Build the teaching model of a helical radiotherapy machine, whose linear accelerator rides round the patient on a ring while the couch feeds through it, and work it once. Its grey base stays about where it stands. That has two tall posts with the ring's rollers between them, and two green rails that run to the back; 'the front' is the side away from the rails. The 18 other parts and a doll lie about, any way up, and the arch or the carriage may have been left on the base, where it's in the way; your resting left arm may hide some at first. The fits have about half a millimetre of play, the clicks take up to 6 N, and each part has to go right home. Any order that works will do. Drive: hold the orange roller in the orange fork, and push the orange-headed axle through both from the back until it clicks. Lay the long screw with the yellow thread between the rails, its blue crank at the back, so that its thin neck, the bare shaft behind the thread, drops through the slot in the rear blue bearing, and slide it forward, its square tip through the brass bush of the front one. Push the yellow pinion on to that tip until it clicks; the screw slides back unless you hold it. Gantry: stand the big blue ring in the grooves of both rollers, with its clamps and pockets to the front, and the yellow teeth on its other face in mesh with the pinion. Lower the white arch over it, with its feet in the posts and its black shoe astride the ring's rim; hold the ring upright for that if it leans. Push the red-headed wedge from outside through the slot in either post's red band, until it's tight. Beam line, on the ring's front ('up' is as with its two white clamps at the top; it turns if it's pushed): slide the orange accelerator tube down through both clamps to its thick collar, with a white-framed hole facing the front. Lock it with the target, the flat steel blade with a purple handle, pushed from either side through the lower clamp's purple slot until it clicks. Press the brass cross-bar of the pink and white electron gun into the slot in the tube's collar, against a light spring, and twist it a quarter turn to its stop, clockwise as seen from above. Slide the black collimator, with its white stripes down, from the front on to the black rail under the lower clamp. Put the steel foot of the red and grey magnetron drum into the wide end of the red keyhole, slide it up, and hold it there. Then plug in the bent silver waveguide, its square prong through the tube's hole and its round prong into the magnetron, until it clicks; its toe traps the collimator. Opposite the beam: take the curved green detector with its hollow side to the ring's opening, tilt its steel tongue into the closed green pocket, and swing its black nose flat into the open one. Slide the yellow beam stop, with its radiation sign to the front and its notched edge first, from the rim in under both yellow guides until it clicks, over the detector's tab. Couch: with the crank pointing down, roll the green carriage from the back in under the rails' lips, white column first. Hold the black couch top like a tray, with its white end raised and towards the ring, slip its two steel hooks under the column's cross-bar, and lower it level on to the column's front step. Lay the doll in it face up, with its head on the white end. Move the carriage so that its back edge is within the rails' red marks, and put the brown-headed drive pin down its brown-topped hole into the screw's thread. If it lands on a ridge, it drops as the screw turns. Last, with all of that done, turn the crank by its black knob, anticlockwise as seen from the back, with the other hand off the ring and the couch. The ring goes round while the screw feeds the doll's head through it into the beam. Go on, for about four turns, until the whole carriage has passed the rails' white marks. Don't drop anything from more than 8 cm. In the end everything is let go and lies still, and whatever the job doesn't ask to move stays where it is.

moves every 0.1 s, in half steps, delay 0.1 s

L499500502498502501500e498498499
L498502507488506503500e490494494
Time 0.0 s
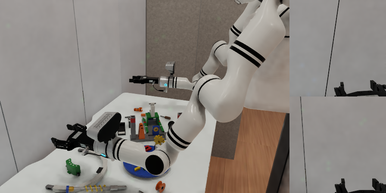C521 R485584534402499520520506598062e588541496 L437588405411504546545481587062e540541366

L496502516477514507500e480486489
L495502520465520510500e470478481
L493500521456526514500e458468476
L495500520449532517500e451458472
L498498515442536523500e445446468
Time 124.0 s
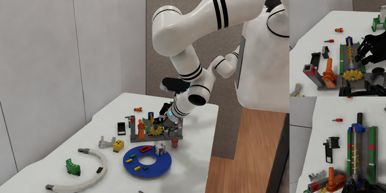C521 R519611466429570491569571508021e620543506 L518609449475572564597515521036e515506376

L500486485497472474500
L499488488497472474500
L500490485497472474500
L498488486495472474500e497450528
L498490486495472476500e502442543
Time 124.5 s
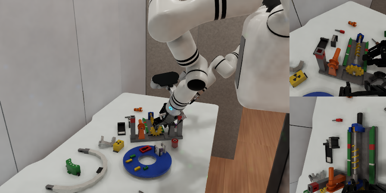C521 R519611466429570491569571508021e620543506 L518606445478580555588493546036e513497377

L496486493497476480500
L500488492494474479500
L499488490494472479500e524434572
L502486499495478483500
L507490494495476481500
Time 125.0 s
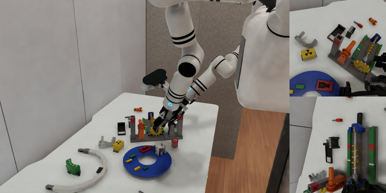C521 R519611466429570491569571508021e620543506 L518604440482587545567477571036e517482390

L501492489495472481500
L499492490493472483500
L499494488493470483500e527466536
L502494491493472483500
L503494489491472484500
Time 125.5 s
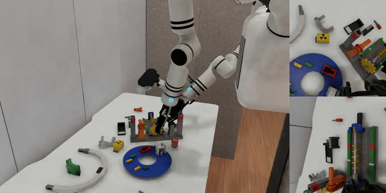C521 R519611466429570491569571508021e620543506 L517603436486592536542473587036e522474398

L499494488491468484500
L497494490492470488500
L501498487492470488500
L503500487490470486500
L501498487490468486500
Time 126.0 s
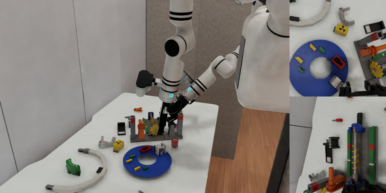C521 R519611466429570491569571508021e620543506 L517602432490597524506476597036e526469403

L501498487490468488500
L503500487490468488500
L503502487490468488500
L501504487489468491500
L501504487487466491500
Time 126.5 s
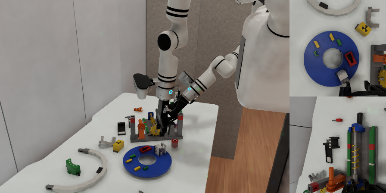C521 R519611466429570491569571508021e620543506 L517602429494599515477485596036e529468405

L504506491487468491500
L501510489490468493500
L503514489490468493500
L503516489488470493500
L505512495493484496500
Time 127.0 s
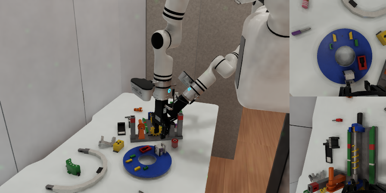C521 R519611466429570491569571508021e620543506 L516604426499600502445497583036e531471409

L505514496498496499500
L505516496498496499500
L503518497
L503518497e484518488
L505514496e481514485
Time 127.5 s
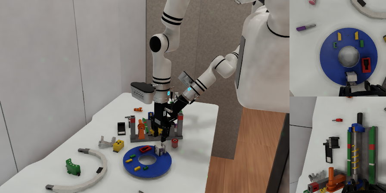C521 R519611466429570491569571508021e620543506 L517607425499600501442499581036e531474410

L499506496
hold
hold
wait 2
L502520499
L504538499
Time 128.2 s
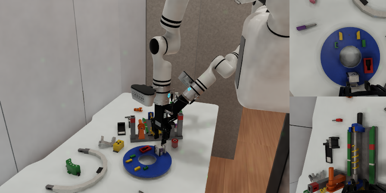C521 R519611466429570491569571508021e620543506 L516609425499600501442499582036e528476408

L507544496
L507540496
L504530499e489532491
L506524498e489526489
L503514495498500499465
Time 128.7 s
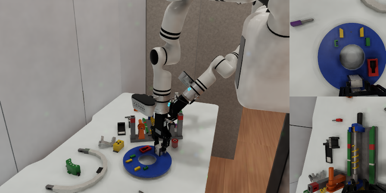C521 R519611466429570491569571508021e620543506 L517617425499600501442499581036e527484408

L503506497498500499465
L504502499499500498477
L504502499500500500477
L502502499500500500477
L502482501
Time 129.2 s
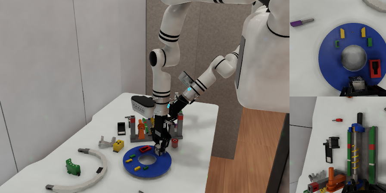C521 R519611466429570491569571508021e620543506 L517618425500600500441500581024e526484407

L502462501
L499440502
L493428504
L493452504
L493480504
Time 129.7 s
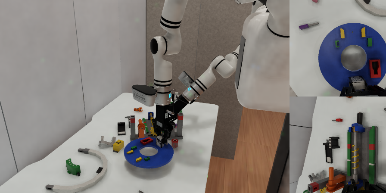C521 R519611466429570491569571508021e620543506 L518608424500600499442501581024e527476406

L499496502
hold
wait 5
L501478502511494501490
L500458506519488501490
L494454510525482501490
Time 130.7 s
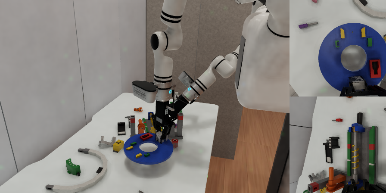C521 R519611466429570491569571508021e620543506 L518604425500600504440497580024e526471403

L490460517532478503490
L496464514534476501490
L497468511532476497490
L494468516534478497490
L494468516534478497490
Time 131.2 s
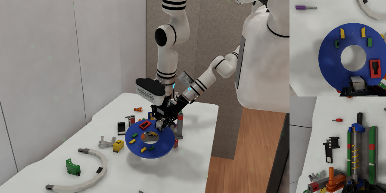C521 R519611466429570491569571508021e620543506 L517593431496594534426475562024e520464387

L496470514534478495490
L494472514533478493490
L493472512533478493490
L495472512533478491490
L495474512532480489490
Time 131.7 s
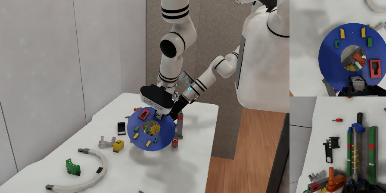C521 R519611466429570491569571508021e620543506 L517585437494580560415464538024e514471364

L494476510532480489490
L494480508532480489490
L498480509532482487490
L498482507533484484490
L498484507533484484490
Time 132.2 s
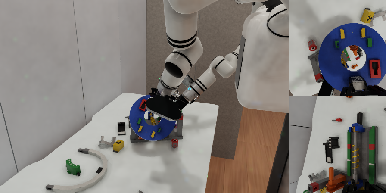C521 R519611466429570491569571508021e620543506 L516575444491558581408465515024e517488341

L501494502531486483490e573614411
L508494508530488481490
L506488513533492484490e511540501
L506476521536494488490
L503472526539494489490
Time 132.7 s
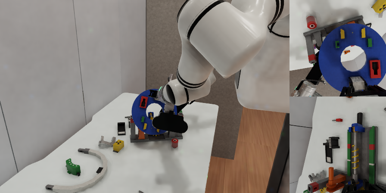C521 R519611466429570491569571508021e620543506 L515573445489538592403478497024e525504330

L505478524537494485490
L506486521537498483490e502554535
L506488521537498483490
L508494521532500487490
L509500518528500488490
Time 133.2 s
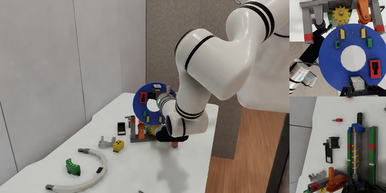C521 R519611466429570491569571508021e620543506 L515569450487507599401495488024e526517338

L509510510517500493490
L510512507508500498490
L508512506
L505508503
L507500502
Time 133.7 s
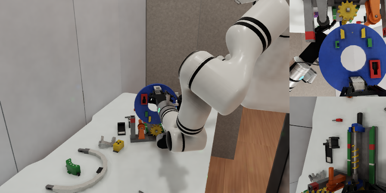C521 R519611466429570491569571508021e620543506 L515572451487501599401499487024e529524342

L507498502
L505496503
L504498501
L504498501
L504498501
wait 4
L501506502
L501512502
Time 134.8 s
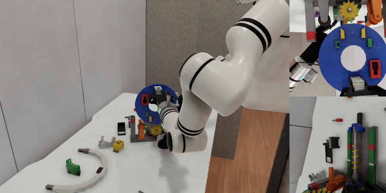C521 R519611466429570491569571508021e620543506 L516572451487500599401499487024e529525343

L500516500
L502514499
L502514499
L500514500
L500516500499502498490
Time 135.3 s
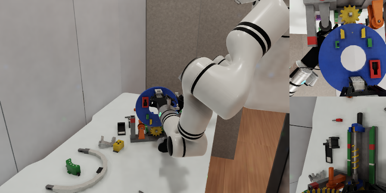C521 R519611466429570491569571508021e620543506 L516575451487500599401499487024e530528344

L500514500
L501512502
L501512502
L501508502
hold
